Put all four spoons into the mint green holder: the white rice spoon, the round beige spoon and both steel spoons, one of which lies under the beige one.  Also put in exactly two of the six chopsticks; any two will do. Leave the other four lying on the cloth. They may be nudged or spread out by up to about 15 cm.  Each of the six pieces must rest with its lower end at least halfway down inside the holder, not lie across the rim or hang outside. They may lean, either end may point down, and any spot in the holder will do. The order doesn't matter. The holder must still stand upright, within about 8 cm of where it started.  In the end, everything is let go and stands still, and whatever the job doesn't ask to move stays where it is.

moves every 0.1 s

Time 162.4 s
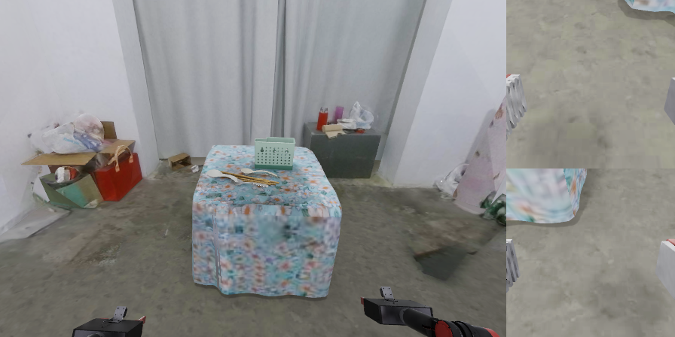C526 R598679375500569572600502497071e600638251 L404690368503568573600501496070e395640242 E500526

L496498502e499500502 B500500499
R495502498 L484495506499496502500e499499507
R495502498 L467488512499492504500e497499515
R497501499 L452478519500489505500e494497523
R498501499 L437470522499485506500e492495530
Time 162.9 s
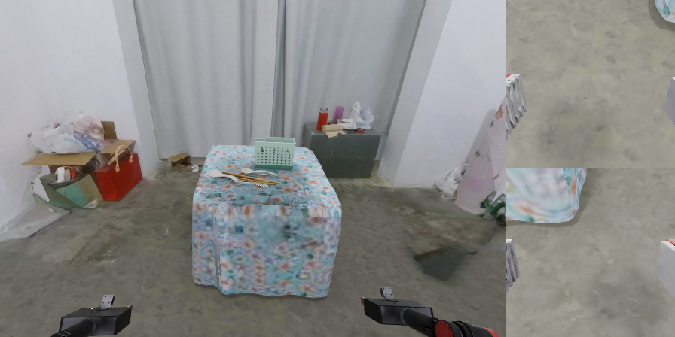C526 R598679375500569572600502497071e600638251 L389683374490569572599506509070e393639250 E500526

L427460522499481506500e491492537
L417447520501477505500e489489542
L410437513502473504500e487484545
L409430503502470502500e487480547
L409423491504467499500e486474550
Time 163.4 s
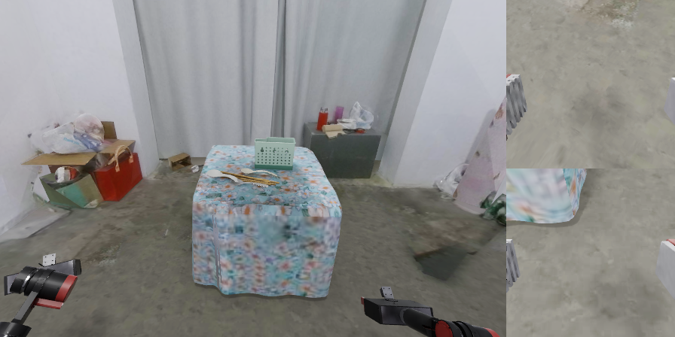C526 R598679375500569572600502497071e600638251 L343652381453566558583511555070e387630274 E500526

L415421478506465496500e486470548
L423423465507463493500e485464547
L435427454508462490500e485459545
L450434445509462486500e485456542
L465443441510463483500e486453537
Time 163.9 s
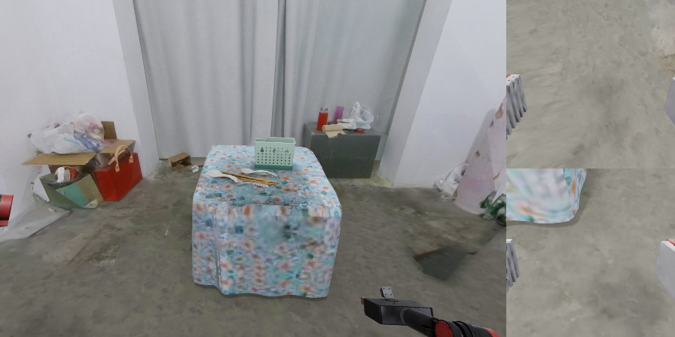C526 R598679375500570572600502497071e600638251 L307614360436572527527489596070e379610297 E500526

L480453441511465480500e487452532
L495463443511468478500e487452526
L506469449511471477500e488454520
L515476457511475477500e490457516
L521480464510479478500e492461512
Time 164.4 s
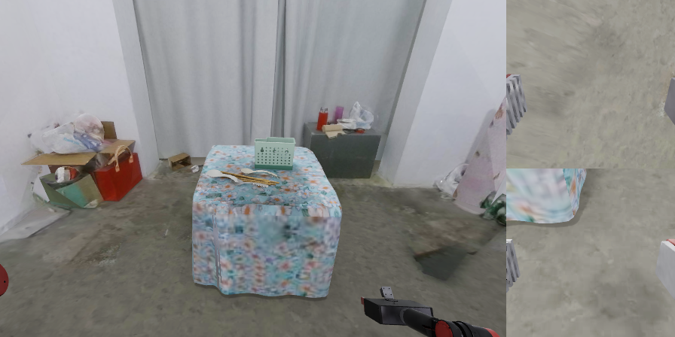C526 R598679375500570572600502497071e600638251 L308596332461591513466473590070e373586309 E500526

L524483471509482479500e492464508
L523485478507485482500e493469505
L520488484506489485500e495475503
L516492489504493488500e497482502
L510496494502496493500e498490501
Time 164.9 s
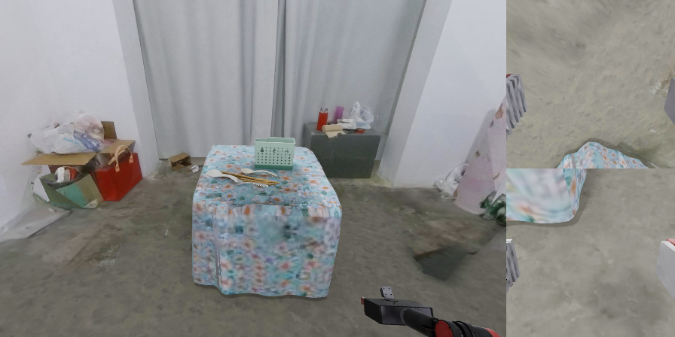C526 R598679375500570572600502497071e600638251 L317589323485597517440478577070e370572312 E500526

L504499498e500498500
hold
L500502500
L500502500
L501502500
B505499495
B510499489
B514498485
